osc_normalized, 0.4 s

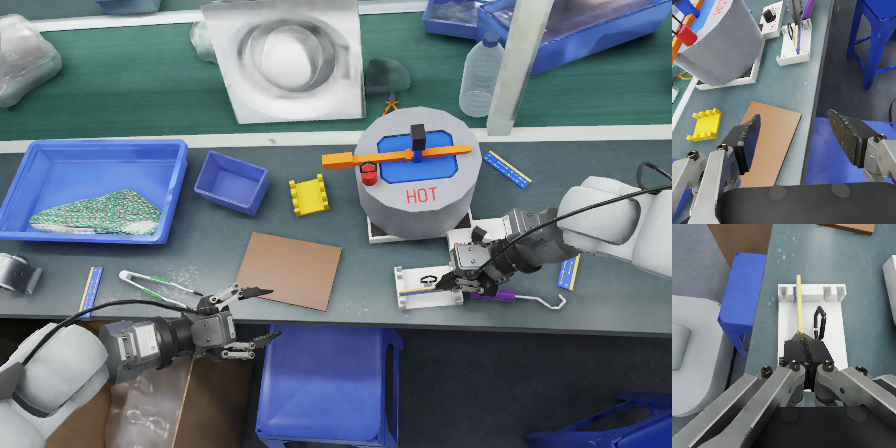R 416 -24 43, -7 62 -78, 99 14 2, 3. L 332 238 143, 43 -62 -65, -90 -29 -32, 61. Camera 141 34 850, 44 15 -89, 8 -99 -12

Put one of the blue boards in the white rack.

[0.002, -0.002, -0.065, -0.001, -0.004, -0.001, 0.99, 0.040, 0.342, -0.063, 0.363, -0.262, -0.124, -0.20]
